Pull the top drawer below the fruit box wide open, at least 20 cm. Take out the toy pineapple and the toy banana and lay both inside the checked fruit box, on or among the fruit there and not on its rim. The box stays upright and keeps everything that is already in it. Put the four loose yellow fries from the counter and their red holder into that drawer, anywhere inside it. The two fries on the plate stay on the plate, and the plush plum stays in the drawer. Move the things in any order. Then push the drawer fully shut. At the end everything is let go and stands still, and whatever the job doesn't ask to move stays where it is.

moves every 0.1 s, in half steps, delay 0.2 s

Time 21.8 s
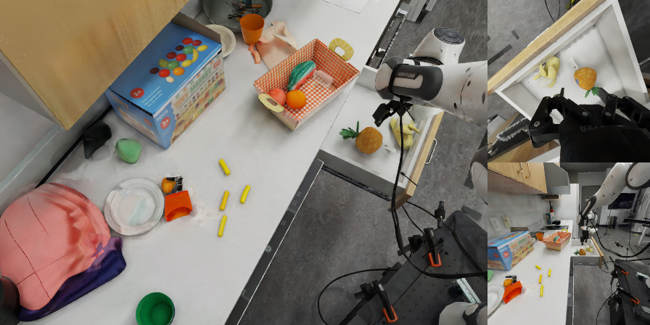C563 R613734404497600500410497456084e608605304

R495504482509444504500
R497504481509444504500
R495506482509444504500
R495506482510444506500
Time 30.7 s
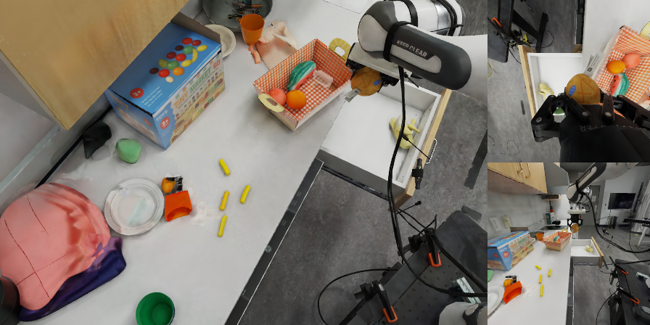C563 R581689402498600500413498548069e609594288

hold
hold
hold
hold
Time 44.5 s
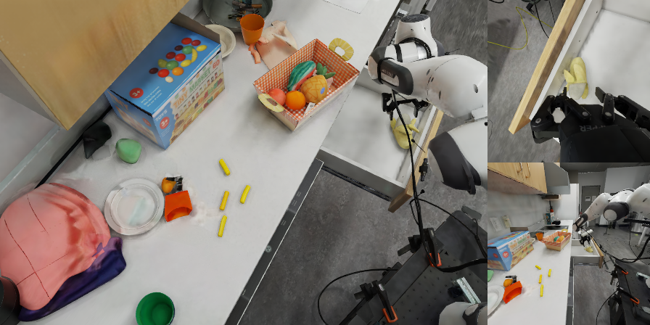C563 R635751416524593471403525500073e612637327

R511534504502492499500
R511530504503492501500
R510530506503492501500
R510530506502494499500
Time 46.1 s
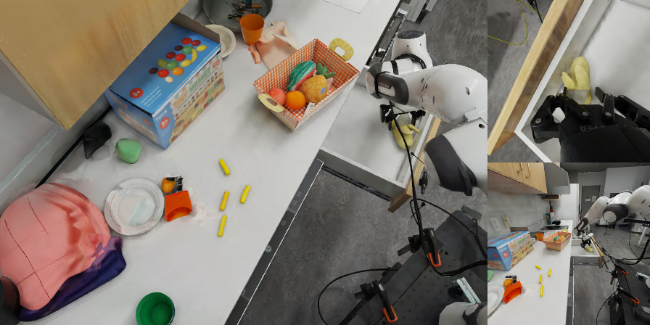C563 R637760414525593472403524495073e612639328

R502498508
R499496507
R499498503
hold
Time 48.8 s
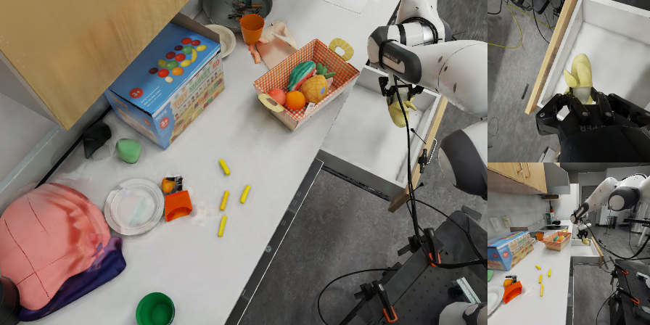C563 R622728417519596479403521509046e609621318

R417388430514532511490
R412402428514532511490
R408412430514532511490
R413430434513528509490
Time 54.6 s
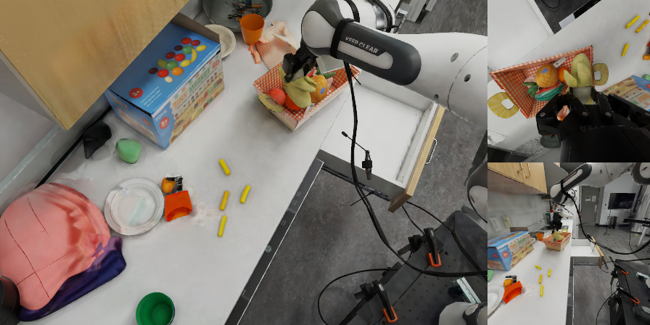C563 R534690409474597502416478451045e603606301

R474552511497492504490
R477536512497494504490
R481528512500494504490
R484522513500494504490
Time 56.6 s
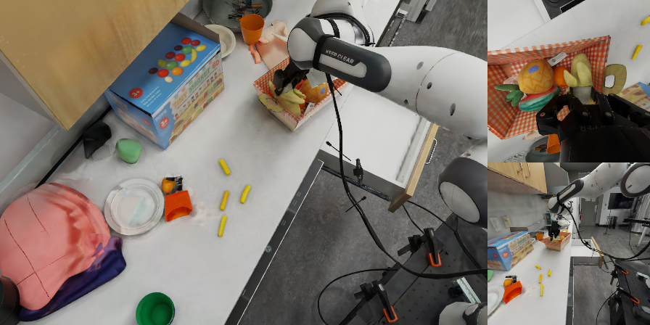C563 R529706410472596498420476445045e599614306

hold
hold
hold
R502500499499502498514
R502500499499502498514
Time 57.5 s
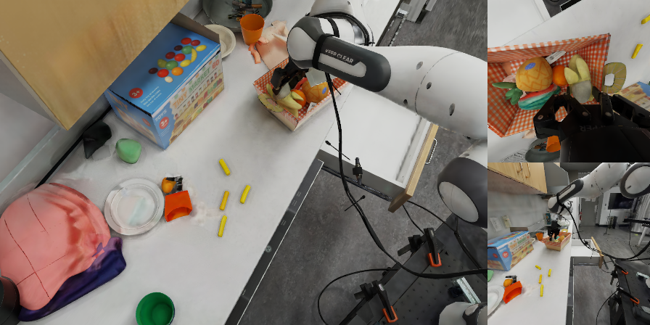C563 R529705411472596499420476445059e599614307

R483406437495504489500
R470430419496506484500
R467460418496506484500
R465484414497508481500
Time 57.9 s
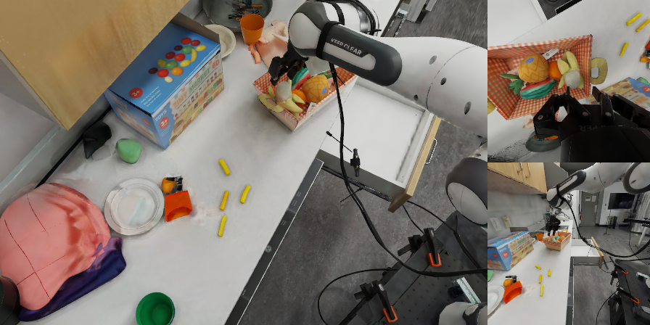C563 R526694410471596500420475445059e600612305

R468496411496508479500
R479498419497508481500
R477498415497510481500
R478500412497510481500
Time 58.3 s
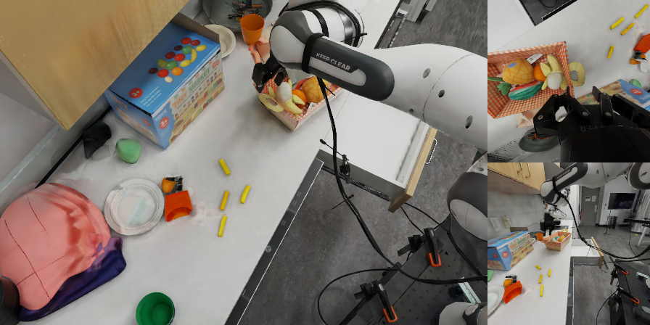C563 R515689399476597500418479447059e597609299

R483500419497510481500
R482508417497510481500
R482516415497510481500
R486518424497508481500
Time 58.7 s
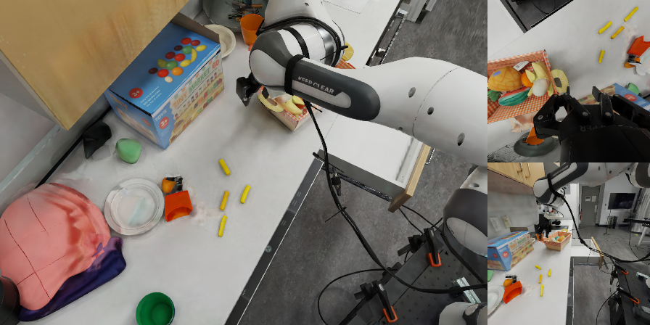C563 R507690389481598500416484449059e593609295

R484530425497508481500
R483538428499510480500
R485542436500510482500
R486550437502510481500
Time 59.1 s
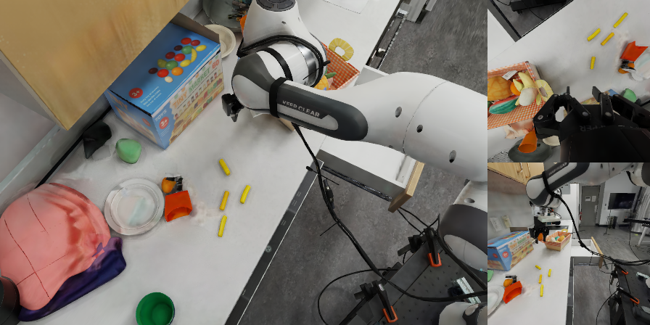C563 R500693379486599499414487451059e590609291

R486552442502508481500
R490548449503508483500
R495538464502508486500
R497530472503506487500
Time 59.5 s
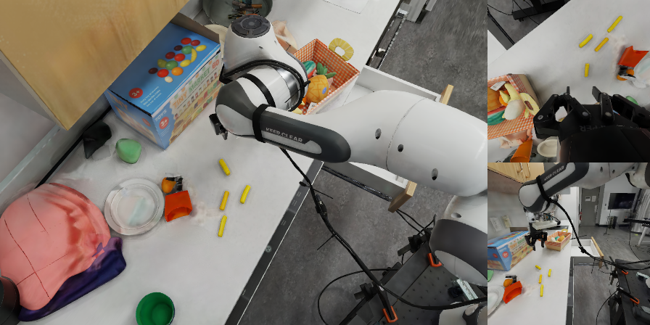C563 R495699371491600499412491453059e586611289

R501522479504506489500
R501518484504506489500
R499514485504506491500
R498512487504506491500
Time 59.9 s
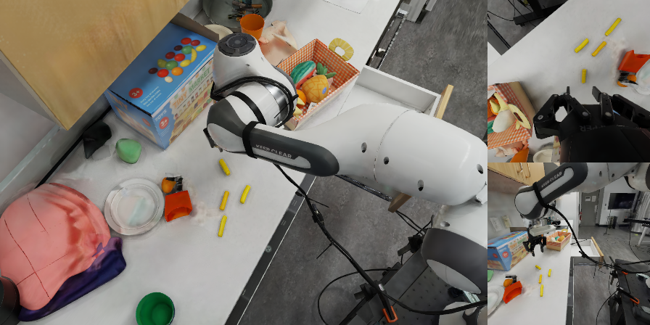C563 R492705365495600498411494455059e583613287

R498512487504504491500
R499512489504504491500
R499512489504504491500
R500510491504504491500
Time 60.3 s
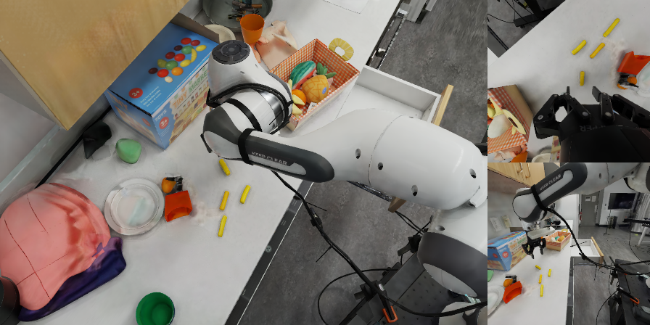C563 R491707362496600498411496455059e582614287

R502504495504504491500
R505500497505504493500
R508498498504504494500
R511498499504504494500
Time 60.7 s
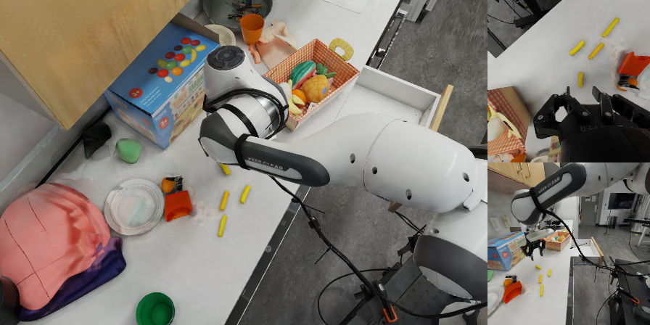C563 R490709361497600498410496456059e581615287

R511498499504504494500
R508498498504502494500
R507498496
R507496496
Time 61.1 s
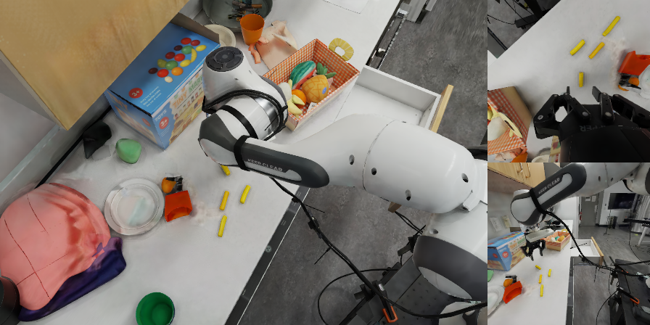C563 R490709361498600499410498457059e581616286

R506498499
R506498499
R504498500
hold
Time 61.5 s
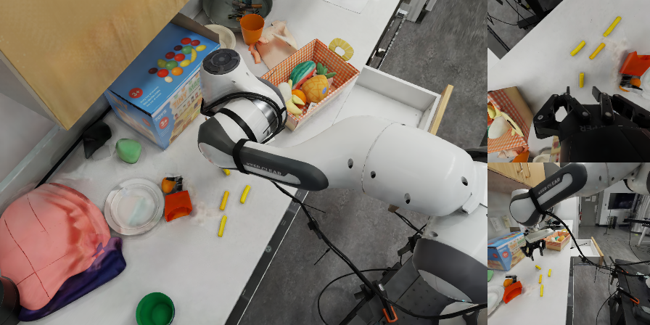C563 R490709361500600500410500457059e581616286

hold
hold
hold
R492520488498498501475
R485540479498494501475
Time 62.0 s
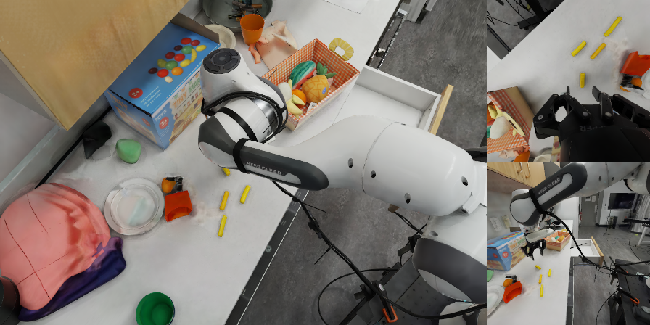C563 R491709361500600500410500457059e581616286

R486540480498494501478
R487554484500494500487
R490558494
R488560499
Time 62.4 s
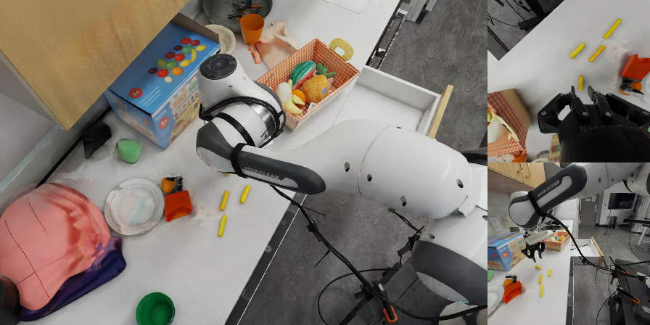C563 R490712359502600499410501456036e580617285

R488556504503496505500
R490548503501496506500
R490540503501498506500
R492534502501498506500
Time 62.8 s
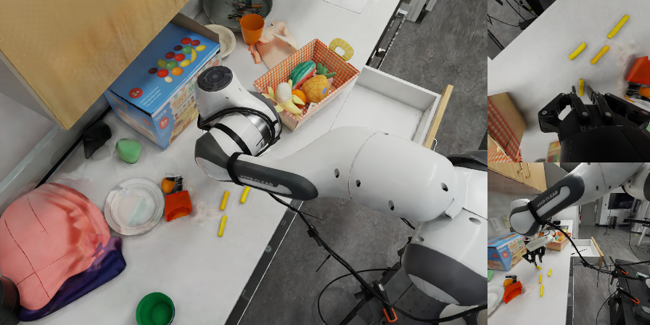C563 R490718358503600499411503455034e578619285

R490532503501498506500
R490532503499498507500
R492532502499498507500
R490530503500498509500
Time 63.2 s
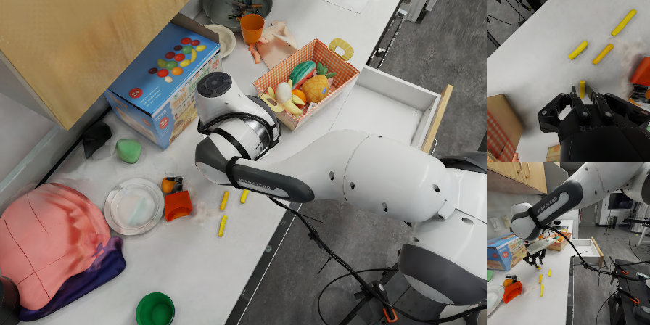C563 R490722358504600500411503455034e577621286

R490524503500498509500
R491518500500498509500
R491514500499498507500
R491514500499498507500
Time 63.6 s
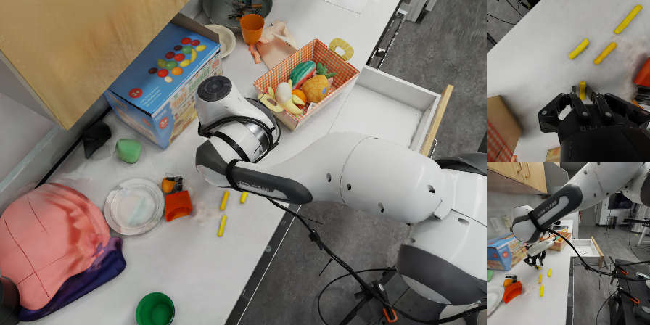C563 R489724358504600500411503455034e577622286

R491512500499498507500
R494512501499498507500
R497508499498498505500
hold
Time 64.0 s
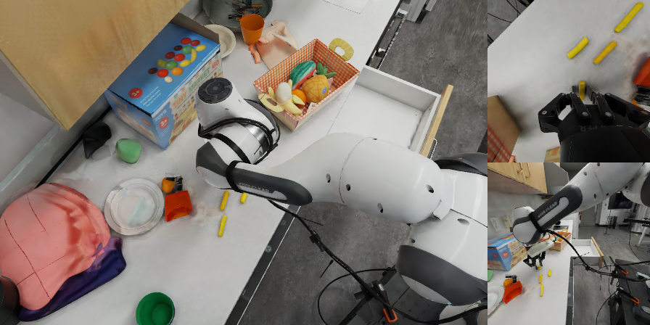C563 R489725358503600501411503455034e577622286

hold
hold
hold
hold
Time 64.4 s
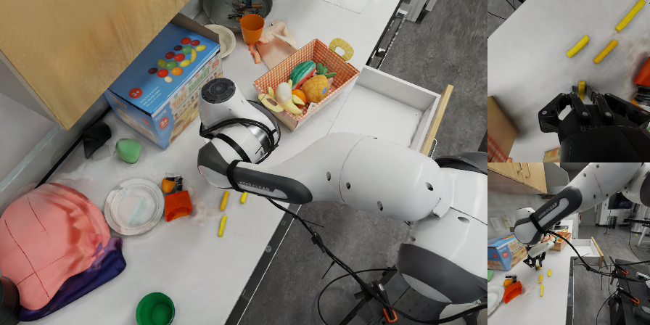C563 R488726358500600500411500454034e577622286

hold
R501500497499500498466
R501500497499500498466
R501500497499500498469
R501500497499500498478
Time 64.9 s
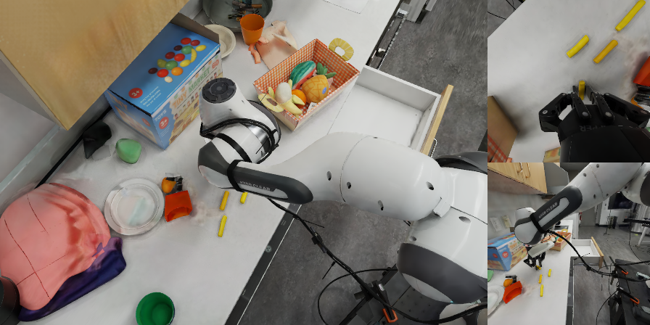C563 R488726358500600500411500454026e577621286

R508474498499498498487
R516450501499498498488
R547414508499492498488
R577382515499486498488
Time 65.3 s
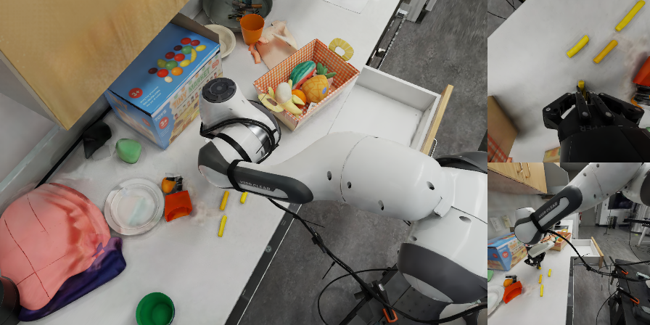C563 R488725358500600500411500454012e578620286

R602366520498482496490
R618360521498480496490
R620386515500482496490
R617416510500482496490
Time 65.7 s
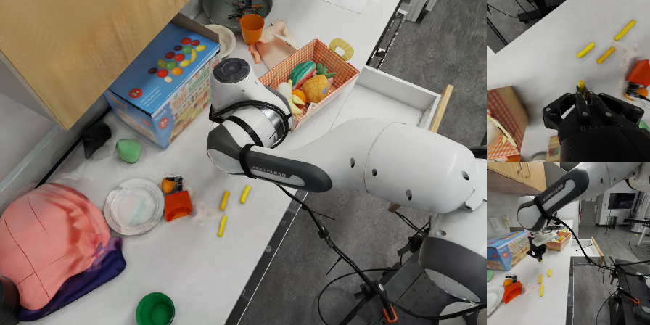C563 R495712361498600500415498448012e583612285

R608442506500484496490
R607472504502484495490
R607490508502486495490
R603500513503486496490
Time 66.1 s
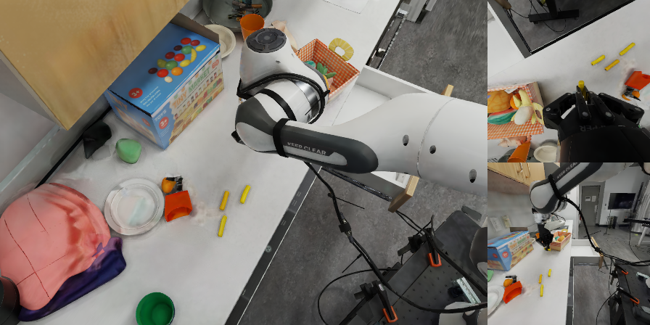C563 R510700363498600499420498441012e594601283

R599510517504488498490
R598518520506488499490
R593520520506488499490
R595520519506488499490
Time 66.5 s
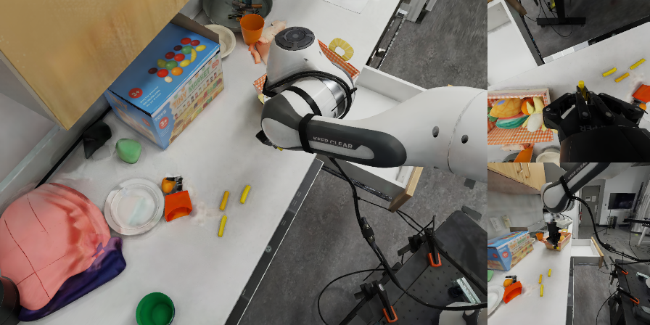C563 R524701364500600497424498435012e601596282

R596520521507488501490
R592518523507488501490
R593518524505488502490
R592518527504488500490
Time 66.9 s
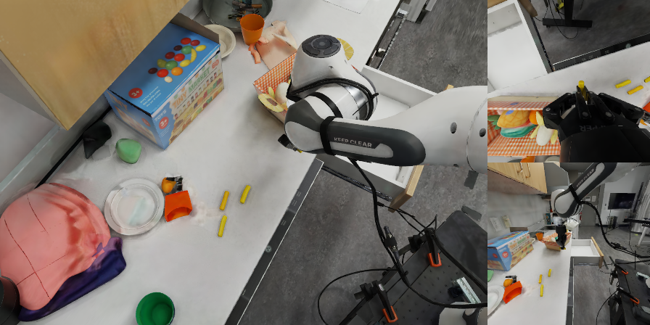C563 R535706365501600497427498431012e605593282

R588518527504488500490
R588520532507488501490
R587522534507488501490
R584520533507488501490
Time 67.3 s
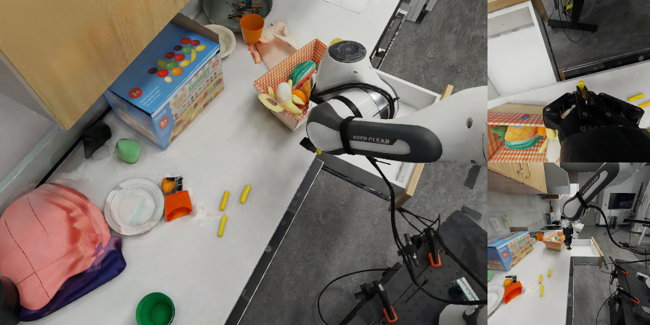C563 R550713367500600497432498427012e610591282

R585522535507488501490
R584522538505488502490
R580522538505488502490
R580524542505488502490
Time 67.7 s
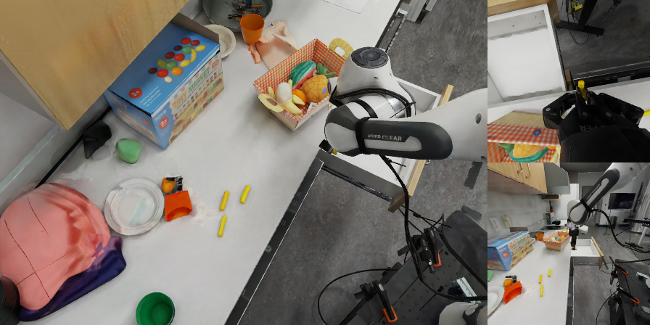C563 R563718370500600498437498422012e613590283

R577526546505488502490
R573526546505488502490
R573534550505488502490
R572542553504488500490
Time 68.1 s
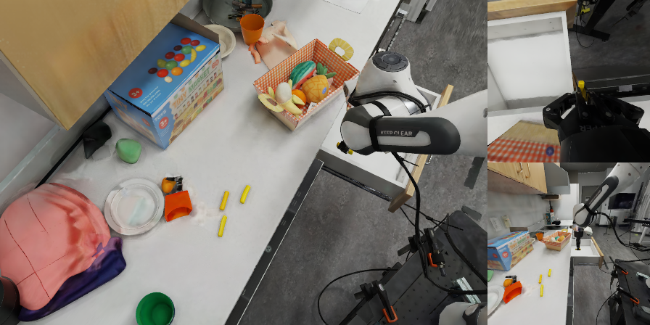C563 R575724373501600498443499418012e615590286

R567546553504490500490
R563558553504490500490
R558566551504492500490
R551568548504492500490
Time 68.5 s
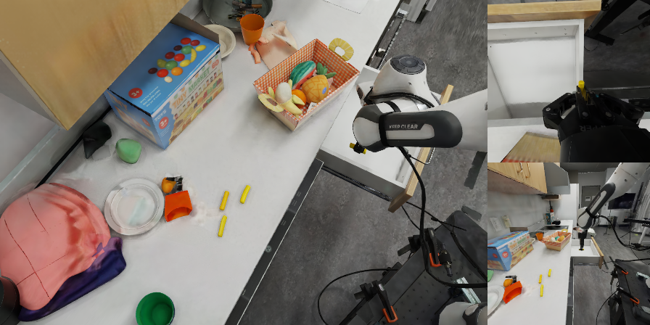C563 R586730376500600498448498415012e616592289

R543578545504496500490
R535584543
R528584542
R521584541
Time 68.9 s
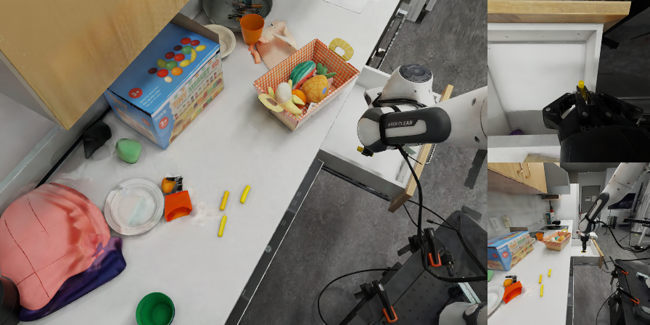C563 R595740379500600497451498413012e614596296

R515578542
R508568543
R505558545
R501544547
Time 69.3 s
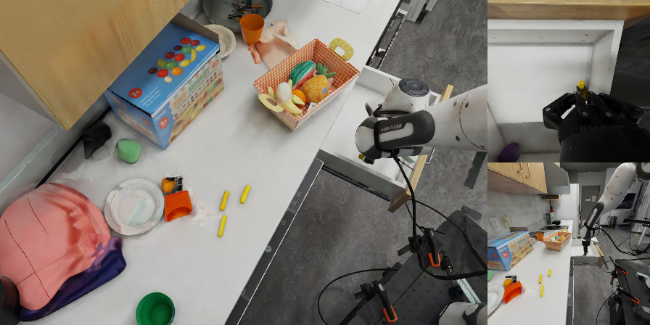C563 R599752378500600497451498413012e612602302

R500536545
R500530545
R498528541
R498526537
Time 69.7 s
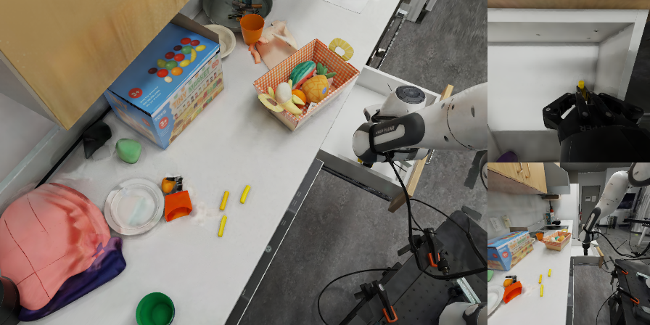C563 R600759379501600498451498413012e611606306

R498528535
R496530531
R495530530
R496526527
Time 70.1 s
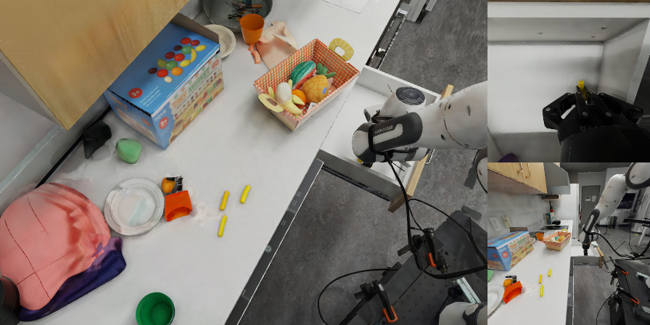C563 R601761381500600498451499413012e611608308

R495522525
R494520523
R491518522
R491516522
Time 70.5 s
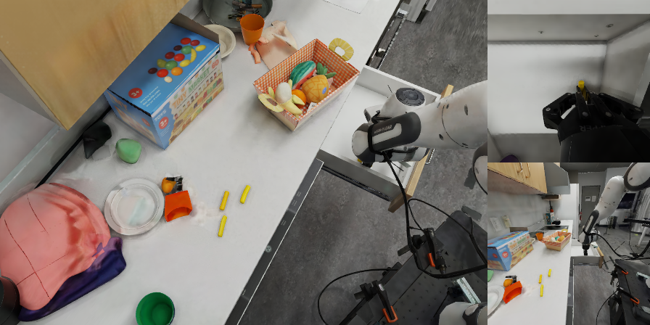C563 R602763382500600499451499413012e611609309

R492516520
R494512514
R496506509
R498500505
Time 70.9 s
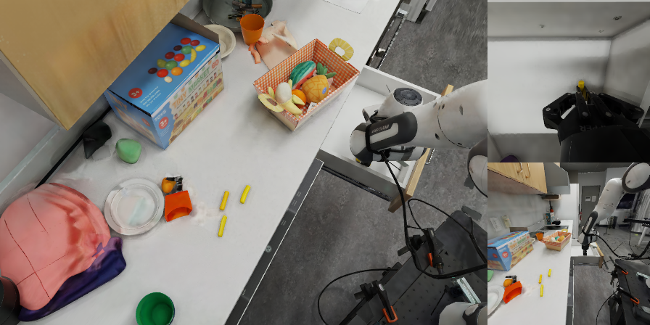C563 R601764383500600499451499413012e610610311

R500494504
R500490504
R502492504
R502492504
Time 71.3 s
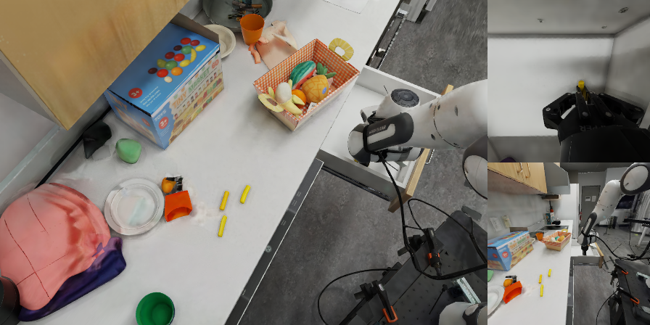C563 R600766384500600499451500413012e609612312

R504492503
R504492503
R504494500
R504494500
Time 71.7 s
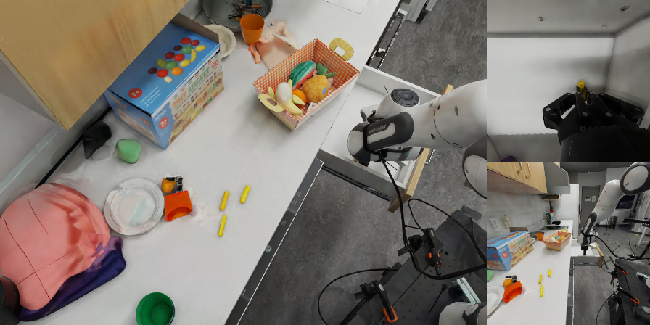C563 R600766384500600500451500413012e609612312

R504494498
R501494497
R501496497
R502498495
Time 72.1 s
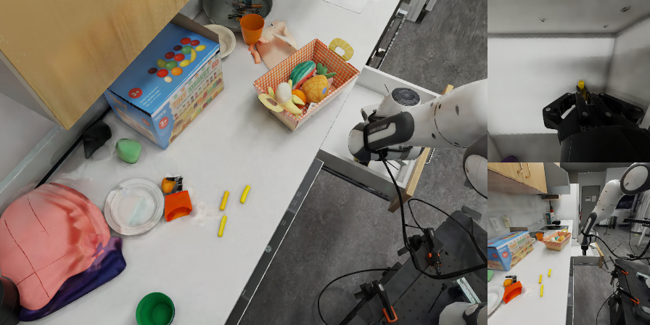C563 R600765385500600500451500413012e609612312

R502498495
R502500495
R502500495
R502500495500498500522
R502498495500498500522
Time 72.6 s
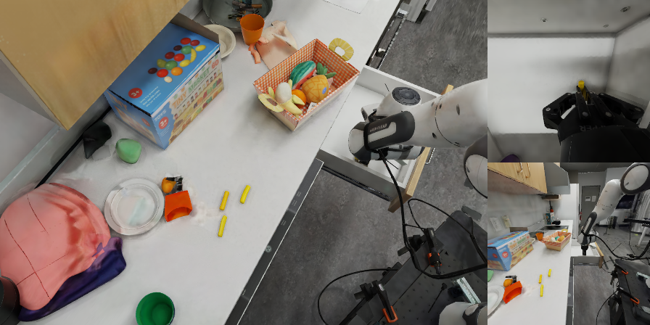C563 R600765385500600500451500413012e610612312

R499472494500498500521
R498446496500500500513
R487404491500504500505
R477372485499506498500
